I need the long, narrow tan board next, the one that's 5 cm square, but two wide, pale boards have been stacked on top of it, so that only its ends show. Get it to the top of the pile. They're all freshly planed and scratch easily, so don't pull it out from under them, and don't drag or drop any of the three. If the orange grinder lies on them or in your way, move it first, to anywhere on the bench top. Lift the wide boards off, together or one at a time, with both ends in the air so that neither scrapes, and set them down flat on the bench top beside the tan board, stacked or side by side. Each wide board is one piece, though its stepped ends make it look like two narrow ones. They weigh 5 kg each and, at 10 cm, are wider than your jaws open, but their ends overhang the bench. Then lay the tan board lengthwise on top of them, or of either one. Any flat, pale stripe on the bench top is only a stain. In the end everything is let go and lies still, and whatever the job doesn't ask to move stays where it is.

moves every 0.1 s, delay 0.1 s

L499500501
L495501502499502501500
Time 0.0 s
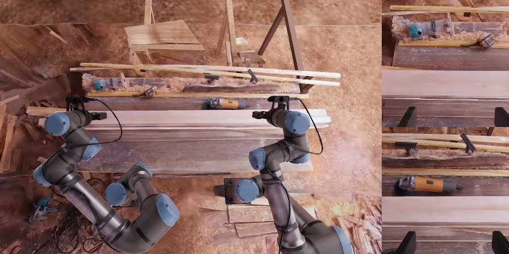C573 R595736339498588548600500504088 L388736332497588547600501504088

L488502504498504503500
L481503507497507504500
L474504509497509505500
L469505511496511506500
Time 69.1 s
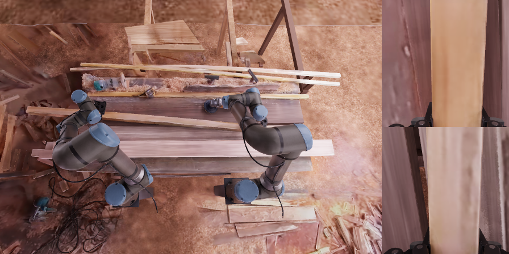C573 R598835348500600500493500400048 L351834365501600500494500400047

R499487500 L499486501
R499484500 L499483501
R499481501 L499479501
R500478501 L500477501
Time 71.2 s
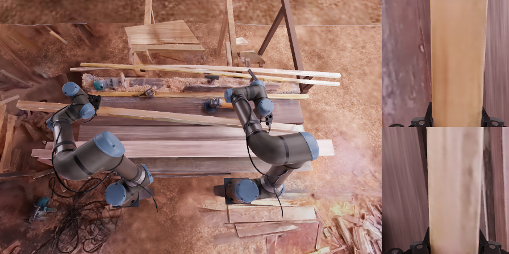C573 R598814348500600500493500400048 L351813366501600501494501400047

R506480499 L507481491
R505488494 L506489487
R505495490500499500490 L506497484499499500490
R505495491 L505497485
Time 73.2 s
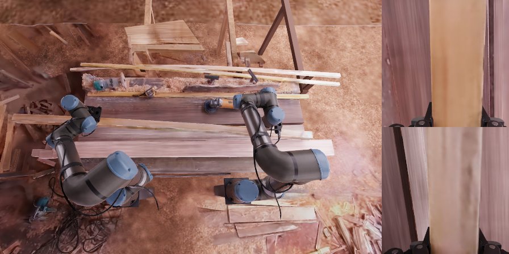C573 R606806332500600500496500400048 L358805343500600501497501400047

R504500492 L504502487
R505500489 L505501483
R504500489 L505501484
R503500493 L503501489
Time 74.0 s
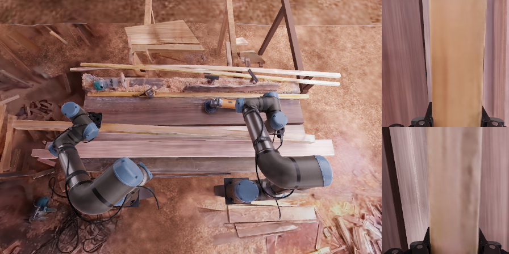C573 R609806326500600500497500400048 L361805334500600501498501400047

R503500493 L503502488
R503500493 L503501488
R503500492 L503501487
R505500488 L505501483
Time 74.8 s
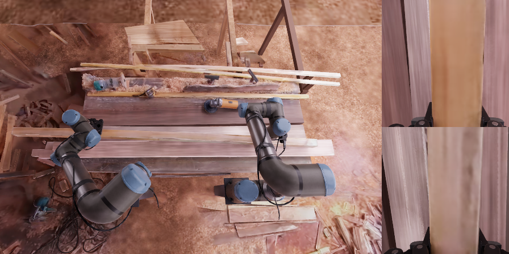C573 R611806319500600501498501400048 L363805324500600501499501400047

R505500489 L505501483
R505500488 L504502484
R503500493 L503502489
R505500495 L505502489
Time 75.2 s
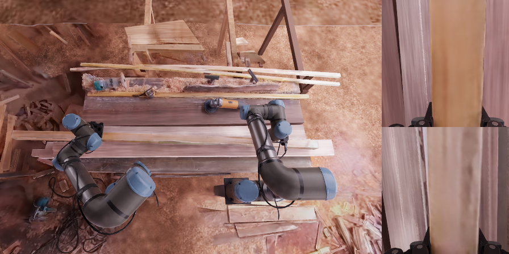C573 R612806315500600501498501400048 L365805319500600501499501400047

R507500496500499500490 L506501488499499500490
R509500494 L509502484
R508500494 L508502484499498500490
R508500494499499500490 L508502484
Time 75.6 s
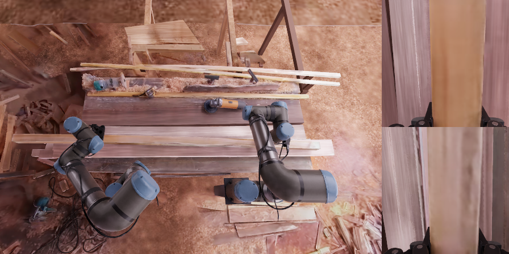C573 R615806313500600501499501400048 L367805315500600501500501400047

R507500496 L506502488
R507501497 L506502489
R507502498 L506503490500499499490
R508503498500499500490 L507504489
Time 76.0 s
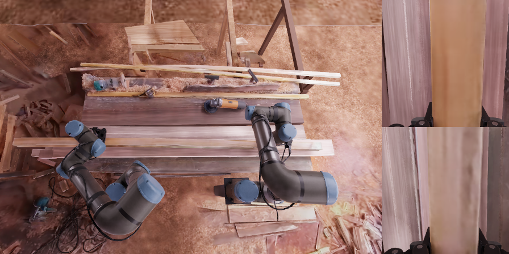C573 R617806312500600500500500400048 L369805311500600500502500400047

R508503499 L507504490
R507503499 L506503491
R506502499 L505503491500499500490
R505501500 L504503493
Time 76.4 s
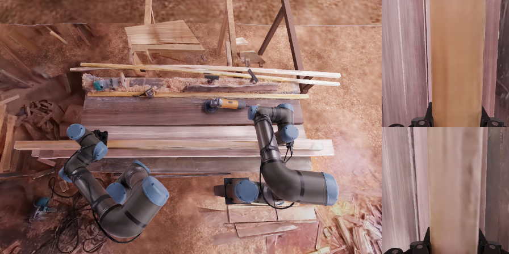C573 R620807311500600500501500400048 L372806308500600501502501400047

R505502500 L504504494
R505504501500499499490 L503505496
R505505501 L503505496
R504505501 L503505496
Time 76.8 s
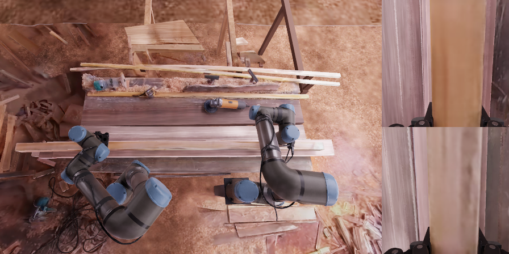C573 R621808311500600500502500400048 L373807306500600501503501400047

R504504501 L503504496499499500490
R504503501 L502504496
R504503501 L502504496
R503502501 L502504497
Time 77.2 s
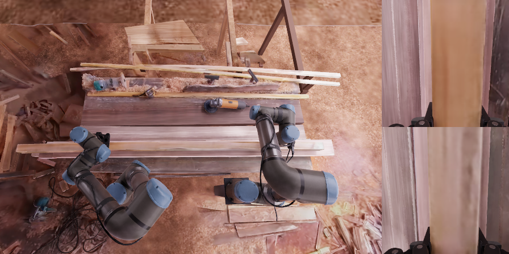C573 R622809311500600500503500400048 L375808305500600501504501400047

R502503501 L501504498
R501503500 L500504498
R501504500 L499504498
R501503499 L499505498
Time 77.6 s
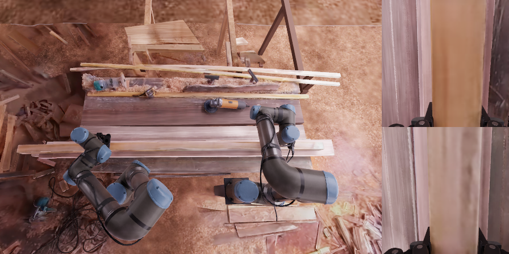C573 R623810311500600500503500400048 L375809304500600501504501400047

R501503500 L499504498
R501503499 L500504498
R501503500 L500504499
R501503500 L500504499
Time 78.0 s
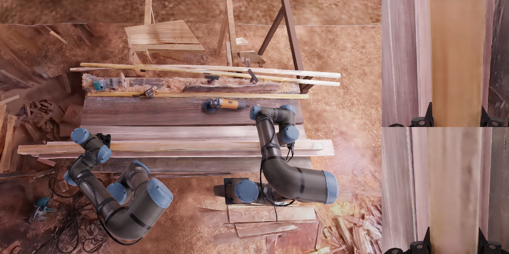C573 R623811311500600500503500400048 L375810304500600501504501400047

R501503500 L500504499
R501503500 L500504499
R501503500 L500504499
R501503500 L500504499
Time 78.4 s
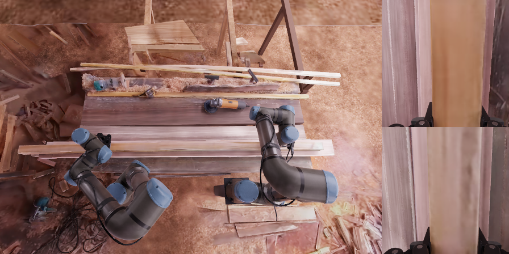C573 R623811311500600500503500400048 L375811304500600501504501400047

R501503500 L500504498
R501502499 L500503499
L500503499
L500502499
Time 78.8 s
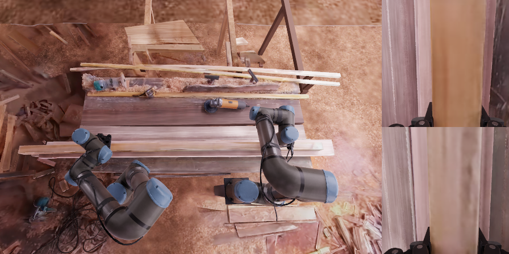C573 R623812311500600501503501400048 L375811304500600501504501400047

L500502498
L500502498
L500502498
L500502498
L500502498
R501502500500500500516 L500502498500500500517
R501502500500500500516 L500502498500500500517
R501501500500500500516 L500501498499500500517
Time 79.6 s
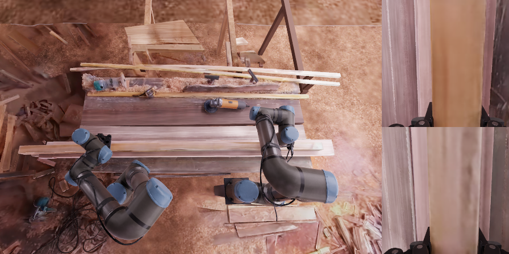C573 R623812311500600501503501400049 L375812304500600501504501400049

R501501499499500500513 L500501499499500500513
hold
hold
hold
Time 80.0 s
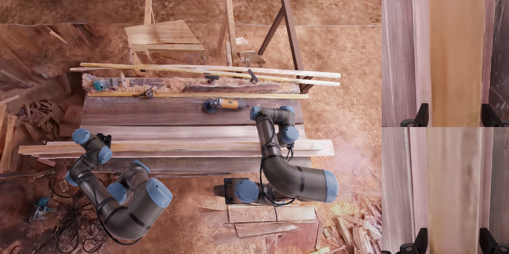C573 R623812311500600500503500400064 L375812304500600500504500400064

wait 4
R500478500500500500508 L500479500500500500508
R500457500500500500508 L500457500500500500508
R500440501501500500516 L500439501501500500516
R500441500501500500509 L500440501500500500509
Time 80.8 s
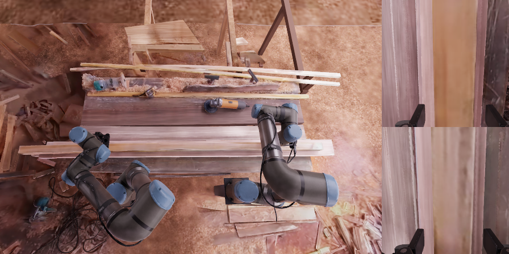C573 R623803311500600500503500400071 L375802303500600500504500400071

R500441500500500500516 L500441501500500500516
R499441500500500500508 L499441500500500500508
R499463500500500500507 L500462500500500500508
R499485500 L500484500
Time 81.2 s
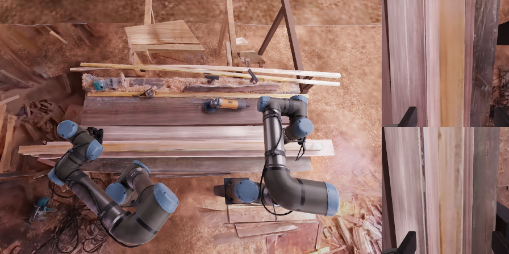C573 R623782311500600500503500400087 L375781304500600500504500400087

hold
hold
hold
hold
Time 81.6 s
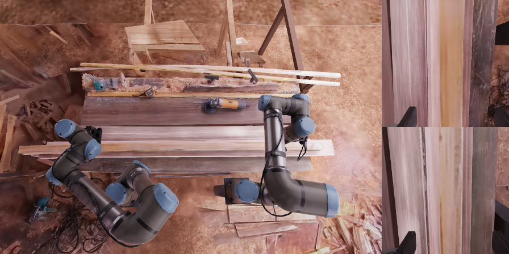C573 R623780311500600500503500400087 L375779304500600500504500400088

hold
hold
hold
hold
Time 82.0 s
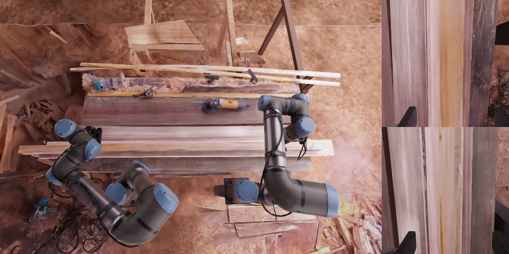C573 R623780311500600500503500400087 L375779304500600500504500400088

hold
hold
hold
hold
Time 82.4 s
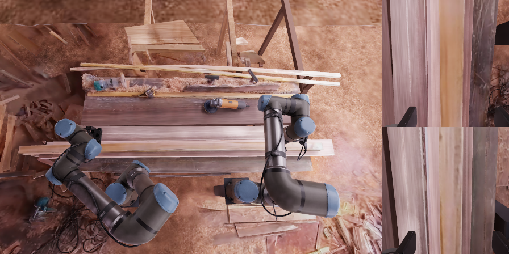C573 R623780311500600500503500400087 L375779304500600500504500400088

hold
